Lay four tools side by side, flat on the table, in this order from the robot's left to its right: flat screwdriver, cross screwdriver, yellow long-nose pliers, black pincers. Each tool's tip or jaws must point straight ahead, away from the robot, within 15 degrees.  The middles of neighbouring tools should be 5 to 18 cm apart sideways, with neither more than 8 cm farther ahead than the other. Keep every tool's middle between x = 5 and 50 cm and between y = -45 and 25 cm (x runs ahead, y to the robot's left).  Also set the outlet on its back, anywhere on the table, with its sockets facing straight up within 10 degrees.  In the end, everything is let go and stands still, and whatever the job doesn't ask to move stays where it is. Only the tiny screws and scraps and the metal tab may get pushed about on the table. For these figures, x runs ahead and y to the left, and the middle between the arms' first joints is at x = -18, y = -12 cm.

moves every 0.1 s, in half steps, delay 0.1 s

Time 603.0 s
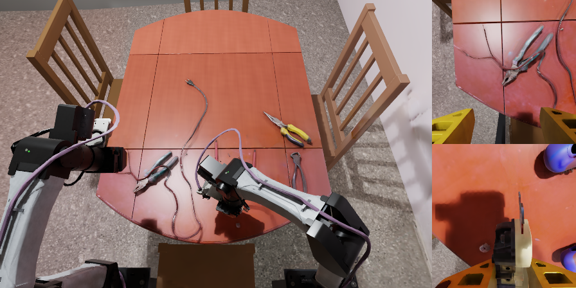C561 R506703305502600498540501592022 L425658327503592539600497500052

hold
hold
R510502501514500495500
R520502499529500488500
R530502500541500483500
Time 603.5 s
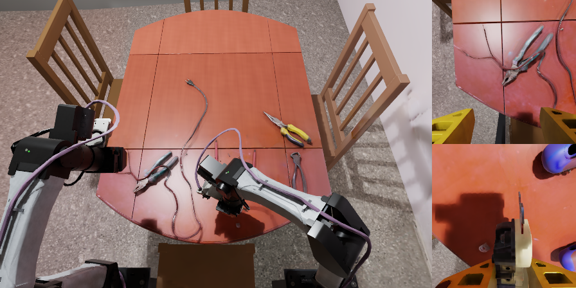C561 R507703304504600502539497592022 L425658327503592539600497500052

R534504502547500481500
R533506512552504479500
R535508516555506480500
R535508518557506480500
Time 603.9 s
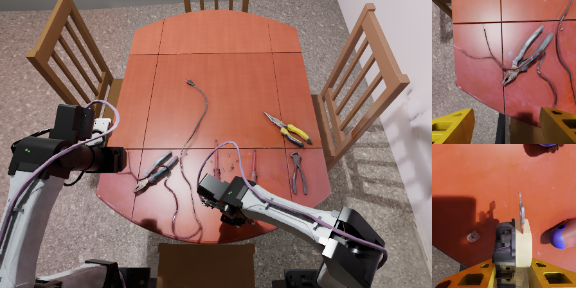C561 R512704302514596523535474590022 L425658327503592539600497500052

R535506518559504480500
R535502522559506482500
R533500522561506482500
R533500522561506482500
